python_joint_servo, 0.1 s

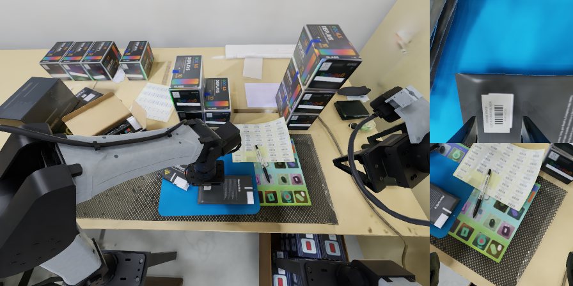R joints 3 60 75 -74 -16 -25, 229 -252 264, 48 30 -83, 53 -85 0, 97. L joints -47 112 77 -57 1 -49, 235 55 30, -4 1 -100, 4 -100 -1, 34. Camera 61 11 560, 52 4 -85, 4 -100 -2
right.servo_j([0.044, 1.055, 1.307, -1.289, -0.281, -0.433])
right.gripper.move(0.097)
left.servo_j([-0.818, 1.953, 1.346, -0.994, 0.026, -0.850])
left.gripper.move(0.034)

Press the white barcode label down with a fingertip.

right.gripper.move(0.098)
left.servo_j([-0.816, 1.942, 1.351, -0.996, 0.030, -0.850])
